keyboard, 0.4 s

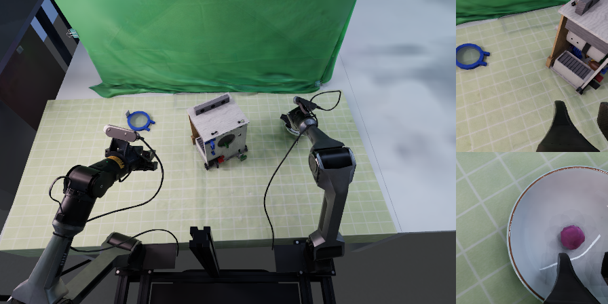R 293 887 622, 25 88 41, 87 -1 -50, 32. L -229 646 364, 26 68 69, 95 -4 -32, 32. Camera 934, 0 87 49, 100 0 0

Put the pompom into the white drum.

R> d4 f14 w9
